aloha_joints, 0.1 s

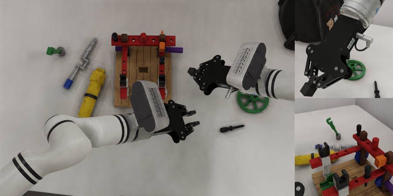R joints 42 92 -129 -48 -54 -46 91, 438 -63 107, 27 74 -62, 94 -34 0, 0. L joints -17 -116 122 91 129 45 -144, 326 -67 107, 31 -72 -62, -92 -39 -2, 20. Camera 105 10 1018, 27 3 -96, 10 -99 0
[-0.292, -2.023, 2.123, 1.590, 2.257, 0.778, -2.508, 0.32, 0.726, 1.610, -2.251, -0.841, -0.948, -0.797, 1.596, 0.00]

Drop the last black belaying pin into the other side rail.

[-0.368, -2.062, 2.206, 1.405, 2.179, 0.676, -2.422, 0.30, 0.726, 1.611, -2.251, -0.840, -0.948, -0.798, 1.595, 0.00]
